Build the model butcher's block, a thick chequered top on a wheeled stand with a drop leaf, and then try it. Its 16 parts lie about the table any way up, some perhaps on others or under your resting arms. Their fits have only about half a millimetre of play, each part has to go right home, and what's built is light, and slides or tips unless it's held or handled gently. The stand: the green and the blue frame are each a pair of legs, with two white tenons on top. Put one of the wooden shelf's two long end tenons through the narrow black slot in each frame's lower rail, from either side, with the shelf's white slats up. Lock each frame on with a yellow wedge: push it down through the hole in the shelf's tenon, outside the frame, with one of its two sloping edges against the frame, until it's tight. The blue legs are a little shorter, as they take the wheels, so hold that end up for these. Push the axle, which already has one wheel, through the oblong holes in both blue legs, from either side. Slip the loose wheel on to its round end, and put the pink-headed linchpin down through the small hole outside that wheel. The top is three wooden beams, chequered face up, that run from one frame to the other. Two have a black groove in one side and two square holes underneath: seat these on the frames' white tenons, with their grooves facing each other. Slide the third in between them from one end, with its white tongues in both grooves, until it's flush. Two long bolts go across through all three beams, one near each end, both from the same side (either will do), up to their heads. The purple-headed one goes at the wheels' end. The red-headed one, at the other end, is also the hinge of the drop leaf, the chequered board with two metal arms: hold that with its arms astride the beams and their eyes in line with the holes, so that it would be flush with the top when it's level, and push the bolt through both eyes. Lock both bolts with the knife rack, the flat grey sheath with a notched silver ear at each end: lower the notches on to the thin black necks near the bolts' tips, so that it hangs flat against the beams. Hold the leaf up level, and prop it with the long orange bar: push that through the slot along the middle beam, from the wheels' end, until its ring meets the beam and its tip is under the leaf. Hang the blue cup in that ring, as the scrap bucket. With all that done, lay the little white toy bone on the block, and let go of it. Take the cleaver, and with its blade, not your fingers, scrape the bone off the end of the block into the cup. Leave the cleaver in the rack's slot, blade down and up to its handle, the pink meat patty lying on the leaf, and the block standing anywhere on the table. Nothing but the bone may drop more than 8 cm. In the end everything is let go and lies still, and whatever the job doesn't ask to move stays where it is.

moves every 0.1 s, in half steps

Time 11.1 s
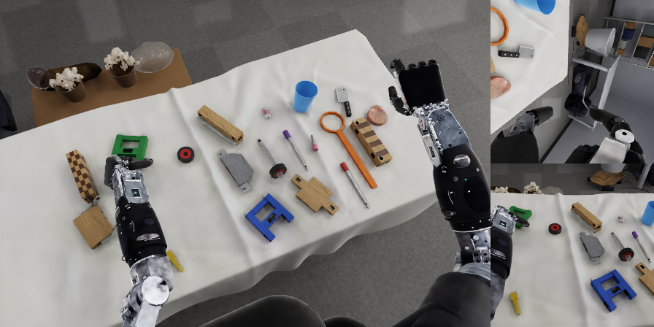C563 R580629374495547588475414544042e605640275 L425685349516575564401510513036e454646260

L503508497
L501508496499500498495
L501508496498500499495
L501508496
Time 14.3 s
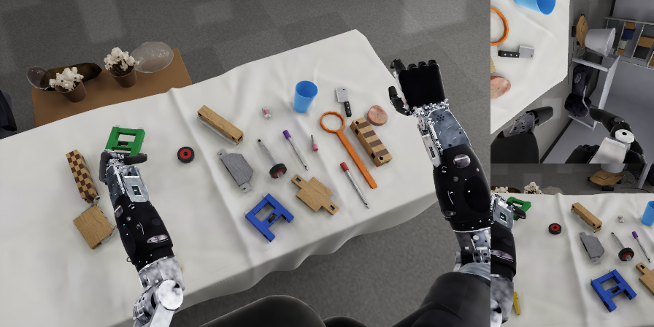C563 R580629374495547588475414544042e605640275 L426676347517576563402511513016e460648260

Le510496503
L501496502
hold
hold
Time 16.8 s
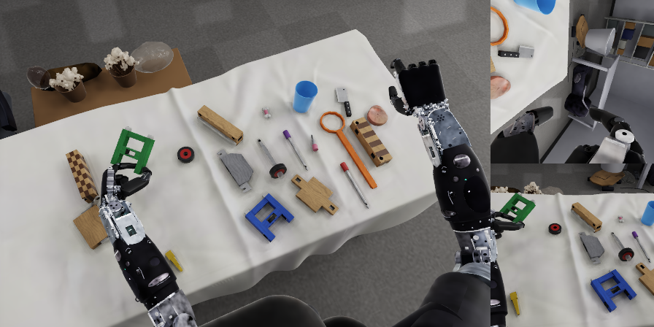C563 R580629374495547588475414544042e605640275 L433672337547539579412509547015e464664246

L515494469521544491490
L515494469515548491490
L514492471504552491490
L516494471496554491490e432502492
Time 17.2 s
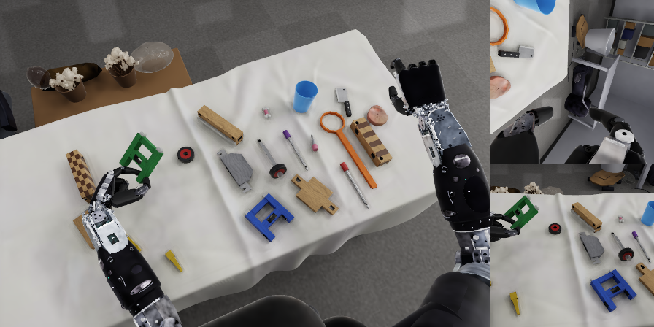C563 R580629374495547588475414544042e605640275 L436670331572529563433510573015e458666244

L515488473488552491490e372502468
L514496471477552494490
L512508464460550496490
L513500468453544492490
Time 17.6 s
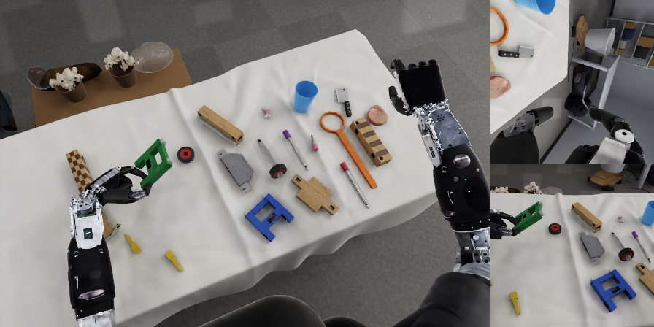C563 R580629374495547588475414544042e605640275 L441667325594526521471531591015e429659239

L510498470449536491490
L508496469442528491490
L510496470437520489490
L508496471433512488490e465392530
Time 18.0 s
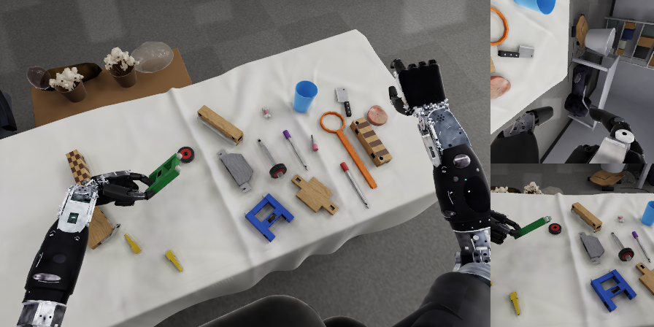C563 R580629374495547588475414544042e605640275 L446665319598517493494566575015e414641243

L508498469429502485490e475410522
L507496467426494484490e482426512
L507498465429486485490
L511498468440482486490
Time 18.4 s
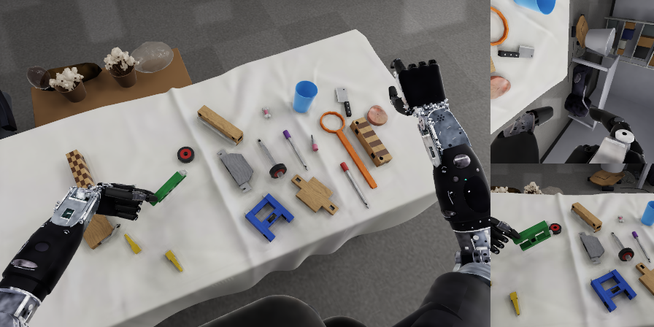C563 R580629374495547588475414544042e605640275 L448663314600502493501592540015e410628245

L513498466447476482490
L513498466450472485490
L512504464456476486490
L512508464461478490490
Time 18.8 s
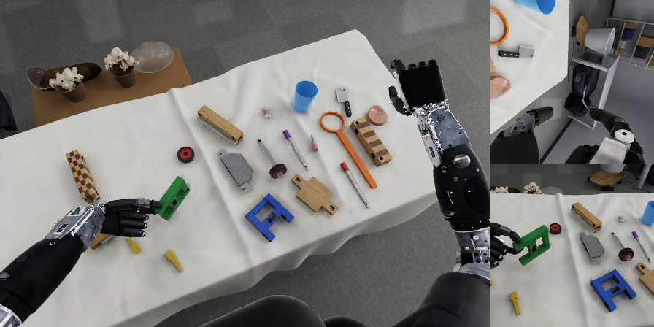C563 R580629374495547588475414544042e605640275 L452661307598489515510599505015e405624239

L505524474478488496490
L500538485492498500490
L498530493e506496510
L497516495e504488509
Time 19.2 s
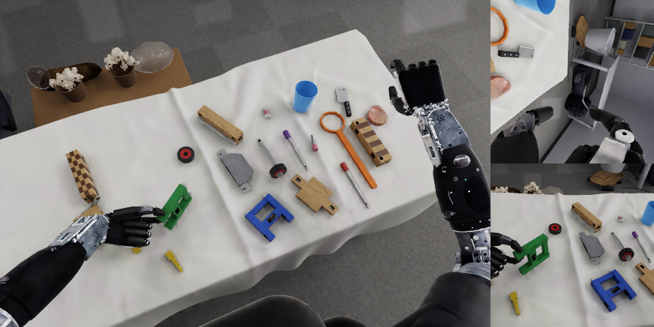C563 R580629374495547588475414544042e605640275 L453665305598489518511599500015e404623238

L497506497
L497508497
L497508497
L497508495
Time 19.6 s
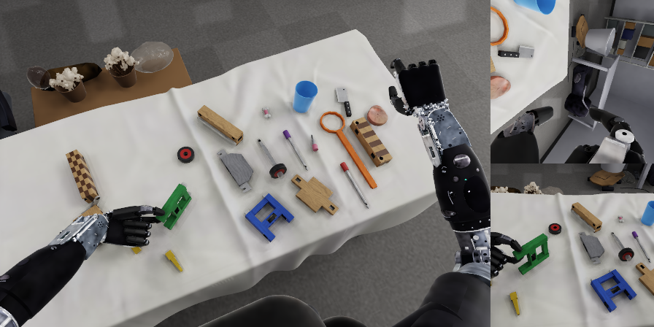C563 R580629374495547588475414544042e605640275 L453665305598490518510599500015e404623238

L497504497
L499504498
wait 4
L498504499
L498508499
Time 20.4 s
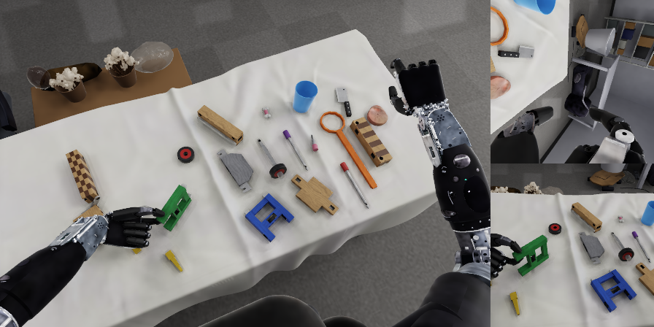C563 R580629374495547588475414544042e605640275 L453666305598490519511599498015e404622239

L500510500
L502506501e509482515
L502506501e509478519
L503504503
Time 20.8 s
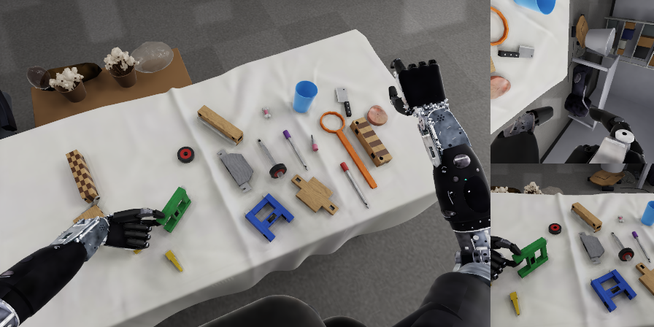C563 R580629374495547588475414544042e605640275 L452668304598490519511599498015e405621240

L503506503501500498490
L502504501
L500504500e506488510
Le506486510
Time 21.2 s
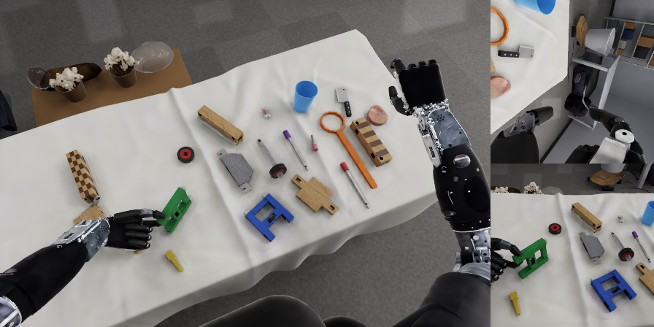C563 R580629374495547588475414544042e605640275 L452669304597488520512599498015e406620241

hold
hold
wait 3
L502500501499500502522
L502500501499500502522
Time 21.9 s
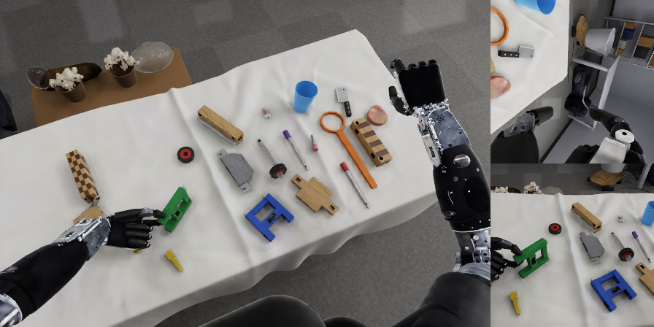C563 R580629374495547588475414544042e605640275 L453669305598489519511599498020e406620242

L501500498500500500510
hold
hold
hold
L494500492
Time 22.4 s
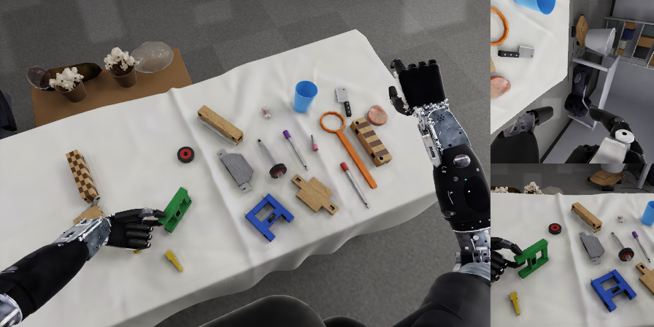C563 R580629374495547588475414544042e605640275 L453669304598489519511599498024e406619241

L490502485
L474504464
L463508445
L474506464e485484479
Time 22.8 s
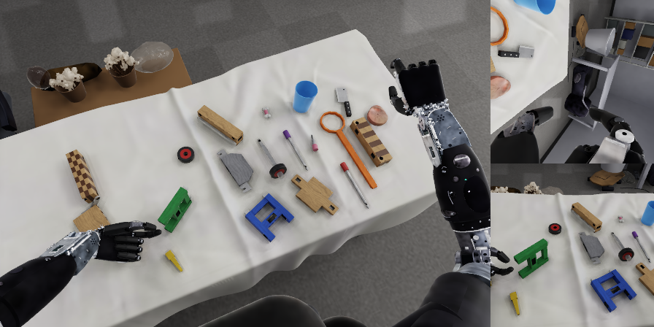C563 R580629374495547588475414544042e605640275 L448670297598489519511599498024e403618237

L492502490e498490499
hold
hold
hold
L502470486514510504500
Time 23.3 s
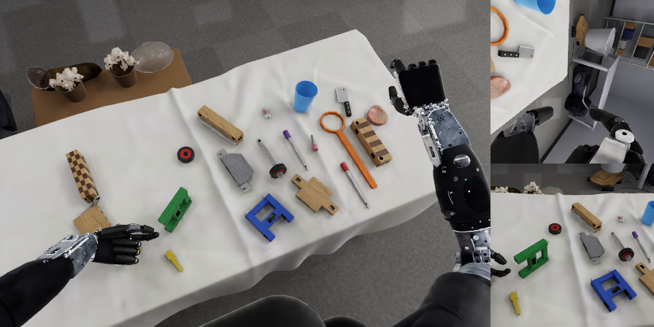C563 R580629374495547588475414544042e605640275 L447670296598490520511599498024e402616236

L501442471525520507500
L499426471533524507500
L502426469539526508500
L524436479543530511500
